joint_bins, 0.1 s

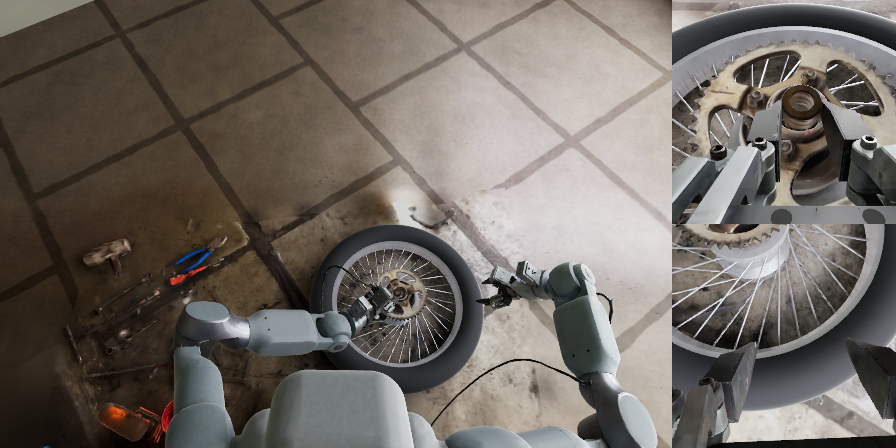R joints -37 29 -5 66 12 -6 -68, 473 -418 237, 19 46 -87, 92 -39 0, 61. L joints 10 -71 78 -80 -69 -2 -24, 478 -170 183, 55 -64 -54, -76 -65 0, 24. Camera 25 4 1541, 45 1 -89, 3 -100 0

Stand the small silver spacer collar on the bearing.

128 128 128 128 128 128 128 155 130 128 126 128 129 129 128 32
